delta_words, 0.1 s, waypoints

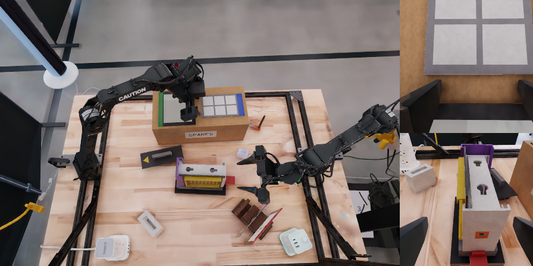R 135 836 220, -91 42 4, 5 0 100, 79. L -16 857 512, 48 88 3, 6 0 -100, 69. Camera 1034, 0 91 41, 100 1 0

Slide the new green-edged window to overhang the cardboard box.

R right 0 tipaway 0 open 1 L left 17 down 6 near 2 tipaway 0 open 1
